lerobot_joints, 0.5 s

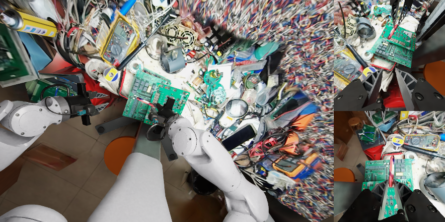R joints 113 54 -152 -118 -2 54 47, 230 62 142, -3 53 -85, 100 2 -2, 10. L joints -16 30 54 -131 -16 20 -44, 185 237 162, 21 -48 -85, -91 -41 1, 28. Camera 414 100 770, -27 -15 -95, 42 -91 2
{"right_j1.pos": 112.6, "right_j2.pos": 54.4, "right_j3.pos": -152.5, "right_j4.pos": -117.5, "right_j5.pos": -1.7, "right_j6.pos": 53.8, "right_j7.pos": 47.5, "right_grip.pos": 12, "left_j1.pos": -15.7, "left_j2.pos": 30.4, "left_j3.pos": 54.2, "left_j4.pos": -130.8, "left_j5.pos": -16.3, "left_j6.pos": 20.1, "left_j7.pos": -43.6, "left_grip.pos": 34}

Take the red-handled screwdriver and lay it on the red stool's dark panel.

{"right_j1.pos": 122.1, "right_j2.pos": 61.7, "right_j3.pos": -158.2, "right_j4.pos": -109.5, "right_j5.pos": -3.0, "right_j6.pos": 49.8, "right_j7.pos": 53.6, "right_grip.pos": 0, "left_j1.pos": -25.5, "left_j2.pos": -18.2, "left_j3.pos": 75.5, "left_j4.pos": -125.2, "left_j5.pos": -45.2, "left_j6.pos": 6.5, "left_j7.pos": -14.4, "left_grip.pos": 35}
